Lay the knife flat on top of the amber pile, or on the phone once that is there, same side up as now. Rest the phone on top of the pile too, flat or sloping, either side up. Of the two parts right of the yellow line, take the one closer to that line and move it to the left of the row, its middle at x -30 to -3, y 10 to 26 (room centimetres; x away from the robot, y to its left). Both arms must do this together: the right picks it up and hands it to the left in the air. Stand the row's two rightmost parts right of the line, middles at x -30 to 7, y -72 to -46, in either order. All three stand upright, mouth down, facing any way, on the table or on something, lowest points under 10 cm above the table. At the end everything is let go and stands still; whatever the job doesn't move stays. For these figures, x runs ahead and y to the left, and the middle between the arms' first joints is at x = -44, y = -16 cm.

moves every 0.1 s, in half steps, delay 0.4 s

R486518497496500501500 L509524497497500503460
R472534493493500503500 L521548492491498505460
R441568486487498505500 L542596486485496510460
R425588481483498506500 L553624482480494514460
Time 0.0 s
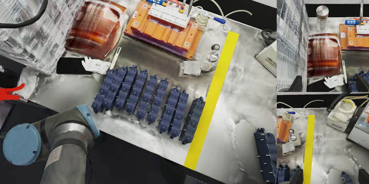C577 R605586266515588545593502463087 L440585335519587545593499462088

R407608479479498506500 L563648479477496517469
R406610477477498507500 L562648477477496517477
R404614476477498507500 L564652478476496515493
R404614476478498508500 L564650478476496515500
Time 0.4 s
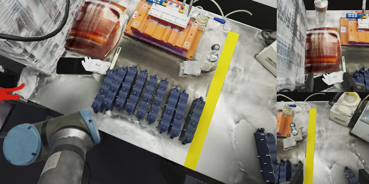C577 R598594264513591540593502464087 L444596333515590540593501464049

R402614477478498508500 L564650478474496516500
R402614477478496508500 L564650476475496518500
R404614478477496507500 L562644477477496517500
R404614478477496507500 L558638478478498517500
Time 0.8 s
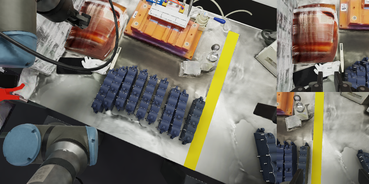C577 R581615260509596527594501465087 L456624329504596526594505466022

R409606479479498506500 L543602484483498511500
R413600479481498505500 L530572489488500509500
R439572484484498504500 L513530495
R458550490488498502500 L506512500
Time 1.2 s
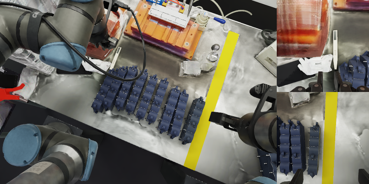C577 R563636256504599513594501466087 L467650325493599511594510467022

R483520496
R492510496
R500502500
hold
